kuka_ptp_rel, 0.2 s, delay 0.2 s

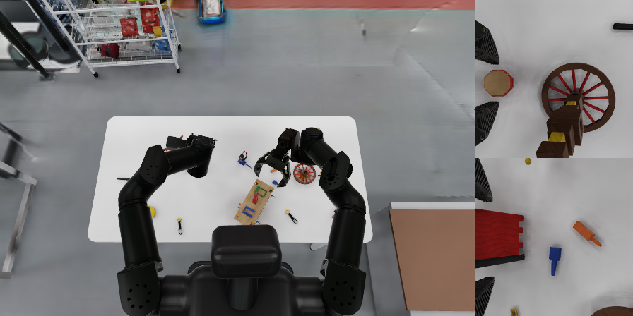R joints -85 -19 125 -45 147 46 -72, 425 -104 71, -43 25 -87, -50 -87 0, 87. L joints -93 17 -129 -73 -150 -46 51, 526 219 32, 2 26 -97, 100 -10 -1, 47. Camera 29 1 1346, 37 1 -93, 1 -100 -1

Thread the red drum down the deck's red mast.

R: GRIP(86.7)
L: PTP_REL {A1 0.36, A2 -0.04, A3 -0.03, A4 0.17, A5 -0.11, A6 -0.07, A7 -0.51}
L: GRIP(4.7)
